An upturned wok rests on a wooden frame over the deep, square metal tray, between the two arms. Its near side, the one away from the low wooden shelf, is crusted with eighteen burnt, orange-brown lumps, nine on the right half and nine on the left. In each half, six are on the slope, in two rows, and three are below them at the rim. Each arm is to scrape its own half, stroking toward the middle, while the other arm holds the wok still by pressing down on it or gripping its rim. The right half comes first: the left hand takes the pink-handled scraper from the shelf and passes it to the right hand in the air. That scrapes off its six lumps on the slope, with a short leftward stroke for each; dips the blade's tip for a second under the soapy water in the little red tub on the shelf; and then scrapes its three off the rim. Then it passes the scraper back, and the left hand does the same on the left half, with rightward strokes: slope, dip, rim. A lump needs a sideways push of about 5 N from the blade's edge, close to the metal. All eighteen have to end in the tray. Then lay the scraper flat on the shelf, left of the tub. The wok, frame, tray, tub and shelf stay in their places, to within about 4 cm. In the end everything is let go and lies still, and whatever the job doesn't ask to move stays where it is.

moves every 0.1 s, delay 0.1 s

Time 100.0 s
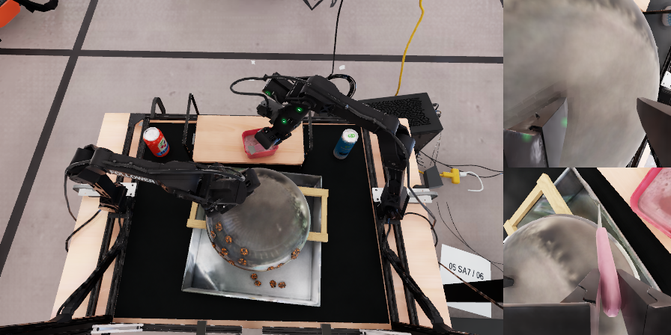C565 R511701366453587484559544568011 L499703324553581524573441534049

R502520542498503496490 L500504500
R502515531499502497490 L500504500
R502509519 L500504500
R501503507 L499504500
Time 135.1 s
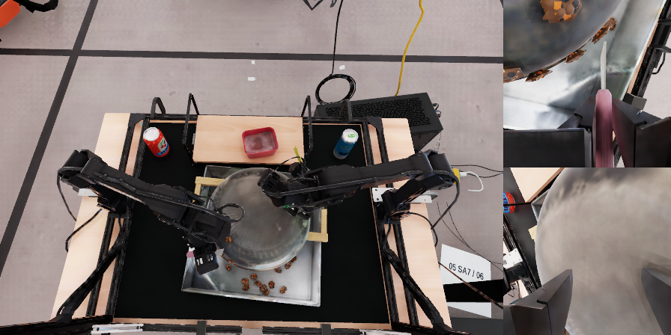C565 R516706324451582530573558463050 L475711280520591463531458415010

R501504500
R501504500
R501504500
R500504499
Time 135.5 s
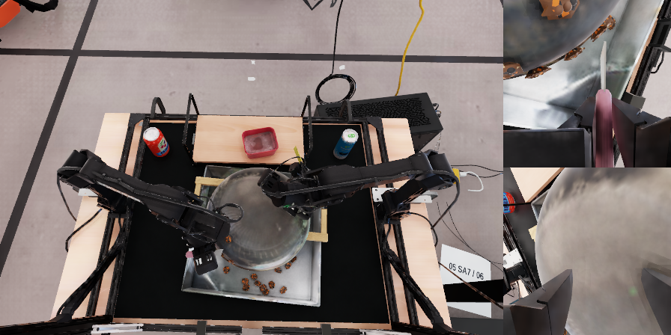C565 R516706324451582530573558463050 L475711281520591463531458415010

R500503500
R500504500
R501504500
R501503500 L499496509494500504491
R500503500 L497492517488500508491
R500503499 L498491524485500509491
R501504500 L499493525486500509491
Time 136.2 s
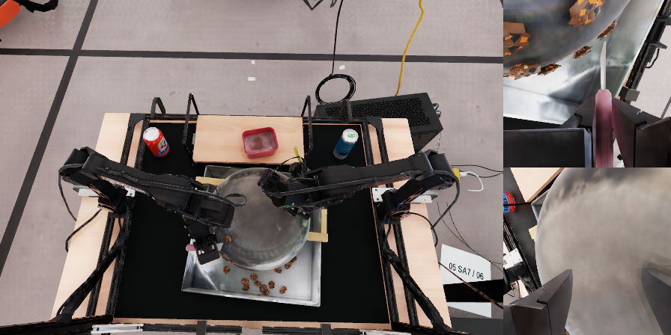C565 R516706324451582530573558463050 L475709286514588454535452419010

R500503500 L503498523486500509491
R500504500 L506502521485500510491
R501503500 L508503508490500506491
R500503500 L508501497497500502491
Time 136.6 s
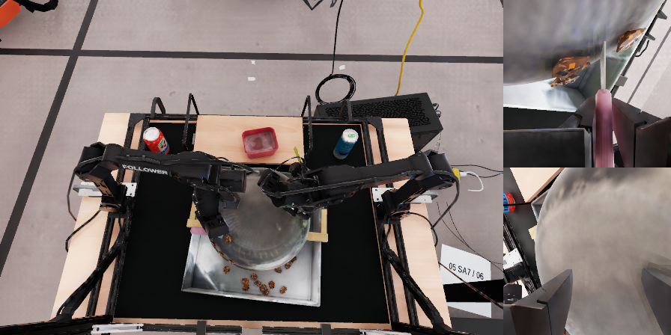C565 R516706324451582530573558463050 L477709295502577436542441431010

R500504499 L508499493
R501504500 L508500494
R501503501 L509500495
R500504500 L510499494
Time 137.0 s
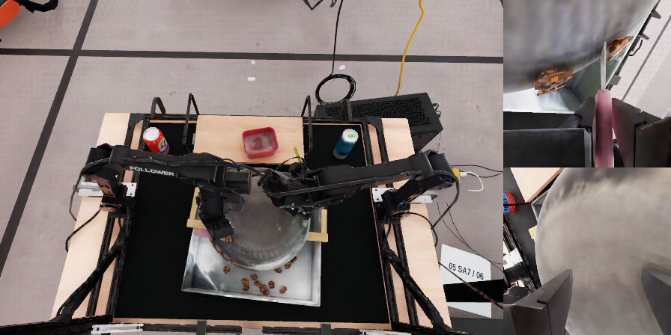C565 R516706324451582530573558463050 L479708292502578437542442430010

R500504500 L497497497502503495491
R501503500 L483494500504507491491
R501503500 L475498505504508491491
R500504499 L475504509503508491491
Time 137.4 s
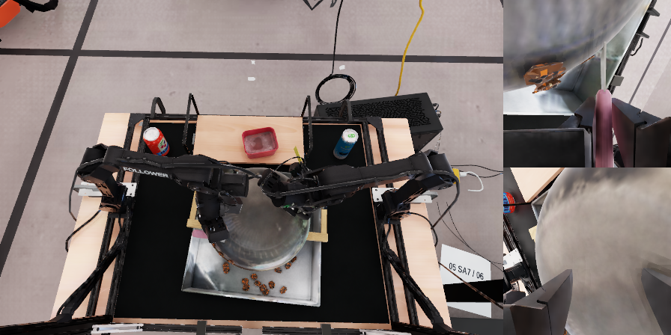C565 R516706324451582530573558463050 L475707291505580440532442425010

R500503500 L476510514503506492491
R500504500 L478511514503506492491
R500503500 L481514516504507492491
R501503500 L483517517504507492491
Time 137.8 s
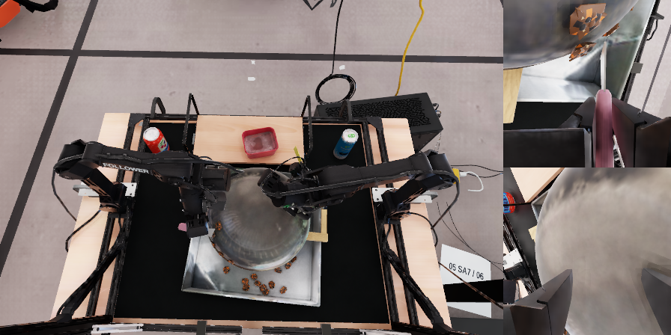C565 R516706324451582530573558463050 L466711297509581442518442421010

R500503500 L492520516504508490491
R500504499 L502522514505509489491
R501503499 L507513505503506493491
R501503499 L506503496501502498491
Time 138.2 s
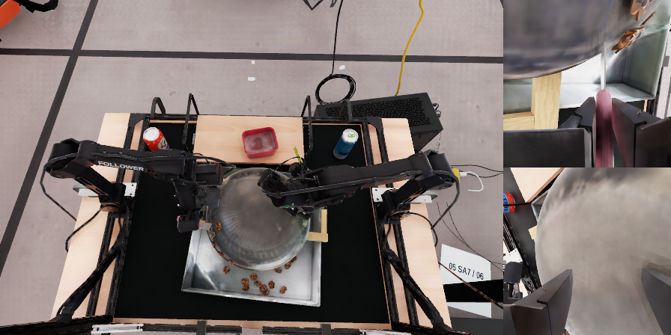C565 R516706324451582530573558463050 L465718302513582445501444417010

R500504501 L506498492
R500503500 L506498492
R500504500 L507498492
R501504500 L507497492
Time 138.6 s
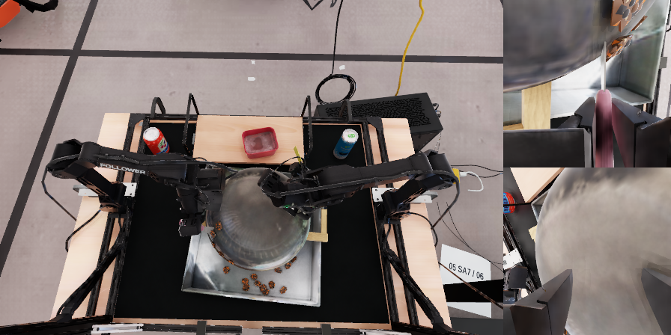C565 R516706324451582530573558463050 L467717298513583445502445417010

R500503500 L497488497496500505491
R500504500 L487478502493499510491
R501503500 L490476513490499514491
R501503500 L497480521490499515491
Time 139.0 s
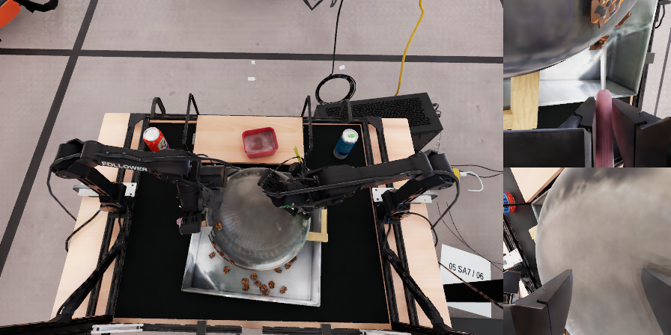C565 R516706324451582530573558463050 L465712299506580440509440420010

R500504499 L510493521490499514491
R500504500 L517504515490499514491
R501503500 L515505504494499508491
R501503500 L509500496498500502491
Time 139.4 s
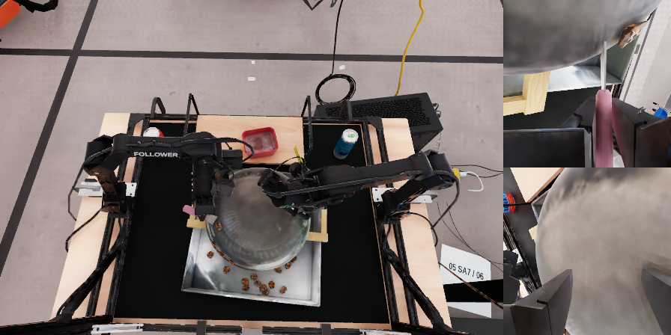C565 R516706324451582530573558463050 L470710306493572431522434429010

R500503500 L507498491
R500504500 L507499492
R500503500 L508498492
R501503500 L508498492
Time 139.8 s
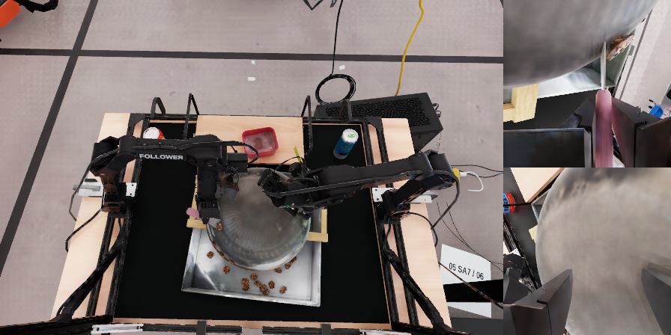C565 R516706324451582530573558463050 L472709303492571430522433429010

R500503500 L504493494499499497491
R500504500 L499488497498499494491
R501503500 L497479498497500490491
R500503500 L496471498496500488491
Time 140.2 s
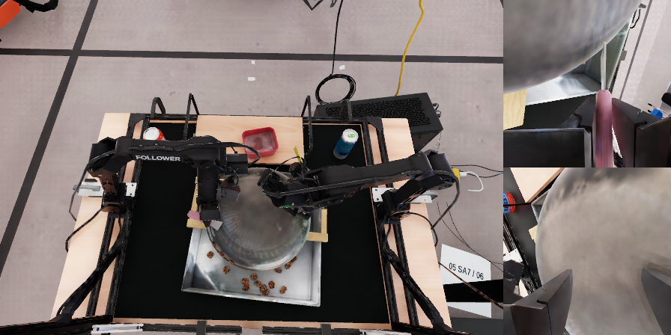C565 R516706324451582530573558463050 L473706301497571429519431430010

R500504500 L497467498496500488491
R500504500 L497467498497500489491
R501503500 L497468498497499489491
R501504500 L497468498496499488491
